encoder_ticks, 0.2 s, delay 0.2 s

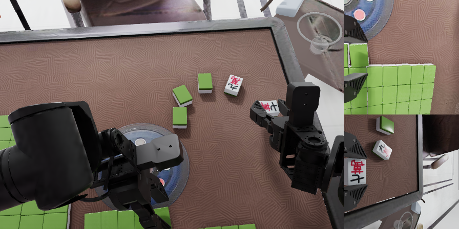R joints -38 -61 62 -117 -86 12 -53, 550 -233 68, 80 0 -60, -1 -100 0, 49. L joints -70 43 -75 -123 47 76 -43, 314 37 63, -19 -35 -92, -98 -2 21, 56. Camera 161 28 752, 49 -3 -87, -7 -100 0
1615,1356,2753,721,1069,2181,1445,49,1246,2541,1189,652,2582,2910,1561,56

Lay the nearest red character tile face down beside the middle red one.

1614,1356,2751,720,1068,2182,1444,5,1247,2545,1188,651,2581,2909,1562,57
